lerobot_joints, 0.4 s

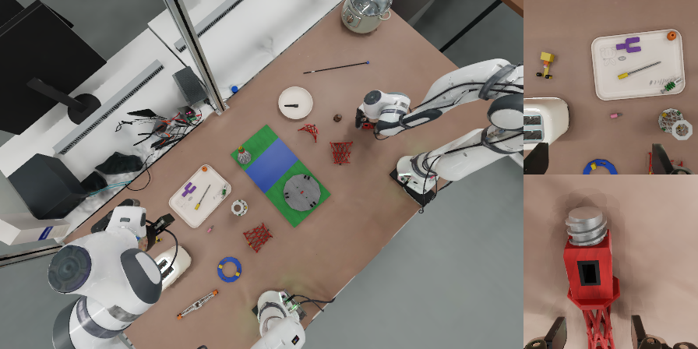R joints -3 9 5 -154 -26 133 -12, 277 -576 19, -42 -34 -84, 63 -77 0, 57. L joints -3 -2 -2 -89 3 94 -3, 570 507 489, 10 4 -99, -1 -100 -4, 84. Camera 409 205 1181, 10 -9 -99, -68 -74 0
{"right_j1.pos": -2.8, "right_j2.pos": 8.8, "right_j3.pos": 4.6, "right_j4.pos": -153.6, "right_j5.pos": -26.3, "right_j6.pos": 133.2, "right_j7.pos": -12.3, "right_grip.pos": 67, "left_j1.pos": -2.6, "left_j2.pos": -1.8, "left_j3.pos": -2.3, "left_j4.pos": -88.9, "left_j5.pos": 2.9, "left_j6.pos": 93.8, "left_j7.pos": -2.7, "left_grip.pos": 100}

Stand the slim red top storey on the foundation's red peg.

{"right_j1.pos": -2.8, "right_j2.pos": 8.8, "right_j3.pos": 4.6, "right_j4.pos": -153.6, "right_j5.pos": -26.3, "right_j6.pos": 133.1, "right_j7.pos": -12.3, "right_grip.pos": 16, "left_j1.pos": -2.6, "left_j2.pos": -1.8, "left_j3.pos": -2.3, "left_j4.pos": -88.9, "left_j5.pos": 2.9, "left_j6.pos": 93.8, "left_j7.pos": -2.7, "left_grip.pos": 100}
